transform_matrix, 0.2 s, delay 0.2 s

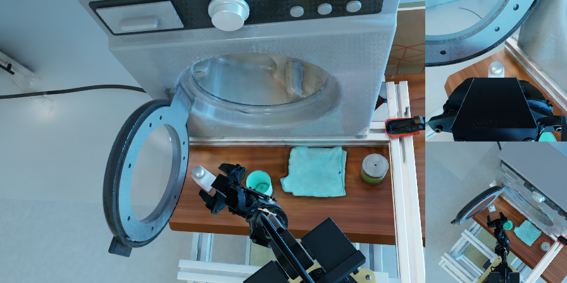R 187 210 99, 42 71 -57, 86 -52 0, 50. Camera 0 -2 823, 34 28 -90, 11 -96 -26
matrix: 0.295 0.856 0.424 0.187 0.482 -0.517 0.707 0.210 0.825 -0.005 -0.565 0.099; gripper: 0.050

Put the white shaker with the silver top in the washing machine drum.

matrix: 0.287 0.864 0.413 0.189 0.484 -0.503 0.716 0.211 0.827 -0.005 -0.562 0.092
